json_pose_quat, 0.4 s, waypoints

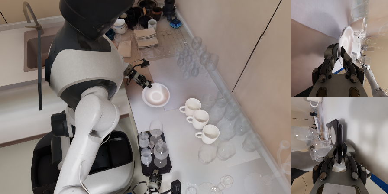R 189 -376 21, 42 79 -45, -4 -48 -87, 19. L 294 110 64, 68 -54 -50, 17 -55 82, 5. Camera 54 -662 1083, 16 56 -81, 96 -27 0
{"right": {"position": [0.189, -0.376, 0.021], "rotation": [0.493, -0.843, 0.126, -0.173], "gripper": 0.019}, "left": {"position": [0.294, 0.110, 0.064], "rotation": [0.406, 0.832, 0.243, 0.289], "gripper": 0.005}}

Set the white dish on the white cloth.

{"right": {"position": [0.189, -0.375, 0.021], "rotation": [0.493, -0.843, 0.127, -0.172], "gripper": 0.000}, "left": {"position": [0.351, 0.118, 0.065], "rotation": [0.402, 0.826, 0.260, 0.299], "gripper": 0.000}}
